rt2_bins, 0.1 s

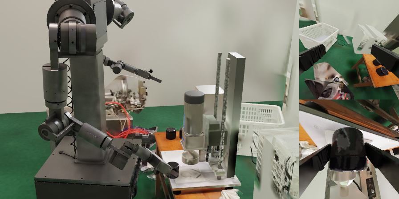R 421 -335 85, 61 44 -66, -59 81 0, 63. L 292 546 267, 92 1 -39, 13 -95 28, 96. Camera 467 -1837 999, -9 93 -34, 99 10 0

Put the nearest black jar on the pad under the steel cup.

0 129 124 128 128 128 128 127 128 128 128 128 128 128 0
